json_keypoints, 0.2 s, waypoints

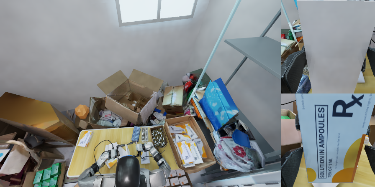R 208 42 167, -12 99 -2, 97 12 21, 82. L 200 57 192, 14 -99 7, -97 -15 -17, 75. Camera -49 -63 1125, 67 -3 -74, -7 -100 -3
{"right": {"points": [222.2, -77.6, 169.4, 158.3, 35.4, 156.4, 257.5, 47.7, 177.7]}, "left": {"points": [182.9, 175.7, 184.2, 153.3, 50.0, 184.2, 246.1, 64.2, 200.3]}}

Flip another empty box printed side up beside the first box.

{"right": {"points": [221.5, -76.6, 168.1, 164.0, 36.7, 156.3, 248.2, 48.0, 173.8]}, "left": {"points": [182.9, 175.7, 184.2, 158.3, 50.7, 185.0, 241.3, 63.5, 199.4]}}
